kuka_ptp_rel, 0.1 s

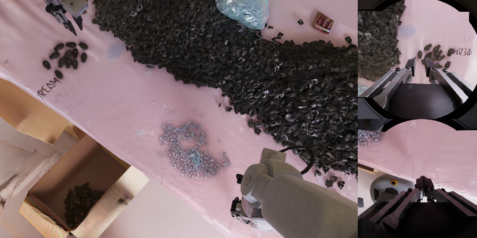R joints 53 68 -128 102 150 -26 18, 413 -191 40, 0 0 -100, 33 -94 0, 3. L joints -21 -45 73 -39 -20 -14 75, 585 456 76, 0 -19 -98, -100 3 0, 23. Camera 189 -161 953, 35 24 -91, 57 -82 0

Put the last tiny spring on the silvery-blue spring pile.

R: PTP_REL {A1 0.75, A2 -0.15, A3 0.00, A4 0.38, A5 0.21, A6 -0.47, A7 0.02}
R: GRIP(0.0)
L: GRIP(23.3)
